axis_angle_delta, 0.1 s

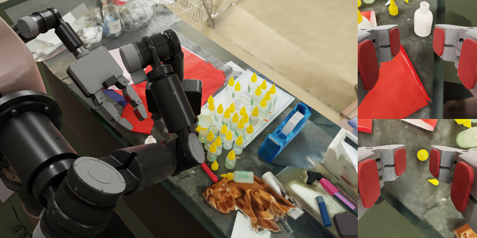R 401 -151 66, 12 12 -99, 70 -72 0, 39. L 332 -32 64, 12 -79 -60, -98 -18 4, 52. Camera -62 -719 986, 42 50 -76, 76 -64 0

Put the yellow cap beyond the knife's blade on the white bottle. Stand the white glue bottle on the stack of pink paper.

right gripper: 3.8
left position: -0.6 -1.2 0.2; rotation: -0.43 -0.75 -0.50 3.0; gripper: 5.2
